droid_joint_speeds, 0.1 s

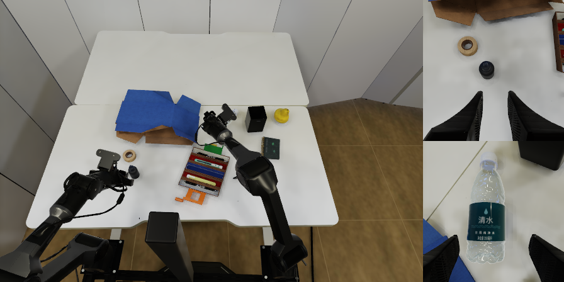R joints 31 138 -114 -34 50 100, 529 -81 81, 58 -14 -80, -66 -66 -36, 77. L joints -14 54 -32 3 37 -3, 236 258 167, 56 -11 -82, -20 -98 -1, 26. Camera -144 -48 997, 54 0 -84, 4 -100 3

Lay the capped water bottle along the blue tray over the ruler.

[-0.01, 0.01, -0.03, 0.01, 0.01, 0.02, 0.23, 0.00, 0.00, 0.00, 0.00, 0.00, 0.00, 0.73]
